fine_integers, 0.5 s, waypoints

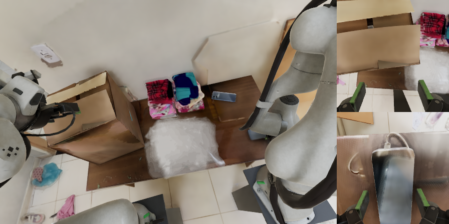R 261 -450 19, -1 0 -100, -99 11 1, 84. L 351 354 576, 48 -1 -88, 0 -100 1, 90. Camera -8 2 1003, 51 4 -86, -24 -95 -18
26069,-45015,1935,20966,-23304,-16,8376,35102,35361,57564,30369,65,7746,9038

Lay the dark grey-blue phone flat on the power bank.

26969,-44677,6490,20819,-23486,-68,9031,35102,35361,57566,30369,64,7747,9039
